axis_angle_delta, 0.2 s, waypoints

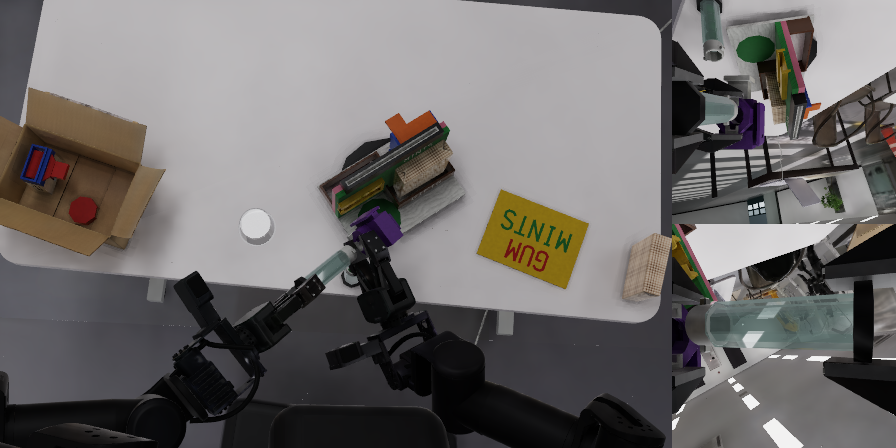R 388 14 192, 84 52 15, 9 -41 91, 48. L 300 83 228, 73 -58 -37, 11 -43 89, 38. Camera 130 17 1420, 22 3 -97, 14 -99 0

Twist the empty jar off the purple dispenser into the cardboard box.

right position: 0.4 -1.1 1.5; rotation: -0.45 -0.88 0.16 9.2; gripper: 0.3
left position: 1.2 3.3 0.1; rotation: 0.90 -0.32 -0.30 8.2; gripper: 0.0
